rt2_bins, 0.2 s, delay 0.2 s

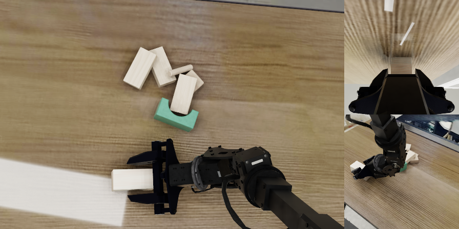R 222 106 27, 0 74 -67, -100 -1 -1, 44. Camera 150 199 725, 23 -20 -95, -4 -98 19

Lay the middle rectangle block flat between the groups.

0 133 124 137 113 124 145 57
